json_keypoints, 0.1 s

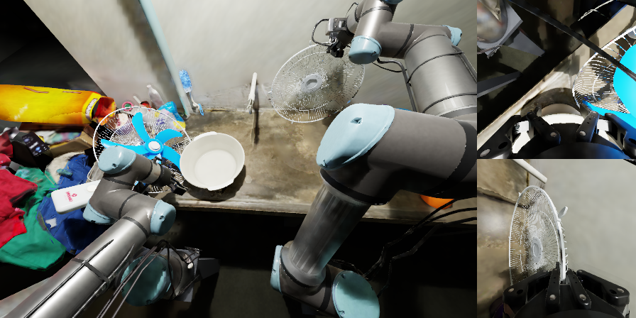R 862 -324 392, 64 4 -77, 77 0 64, 9. L 322 298 127, 19 -16 -97, 64 77 0, 87. Camera 71 -1 772, 51 8 -86, 7 -100 -5
{"right": {"points": [785.1, -329.4, 484.0, 850.6, -324.5, 382.4, 873.1, -324.4, 401.2]}, "left": {"points": [299.1, 317.7, 243.3, 356.4, 339.4, 127.1, 288.1, 256.8, 127.3]}}

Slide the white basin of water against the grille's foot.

{"right": {"points": [785.1, -329.4, 483.9, 853.9, -324.4, 385.2, 869.6, -324.4, 398.2]}, "left": {"points": [305.4, 312.0, 223.7, 363.0, 333.8, 107.5, 294.5, 251.1, 107.7]}}
